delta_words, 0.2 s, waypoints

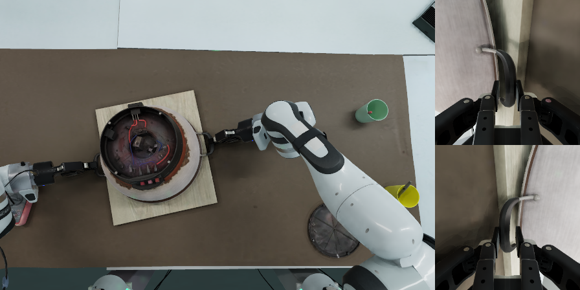R 2 849 118, -86 46 -21, -46 -89 -4, 25. L -418 834 29, 87 45 20, -43 89 -13, 25. Camera 879, 2 99 12, 100 -2 0

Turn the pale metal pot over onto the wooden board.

R right 21 up 11 away 6 tipaway 1 tipleft 1 open 1 L left 27 near 6 tipnear 1 cw 2 open 1
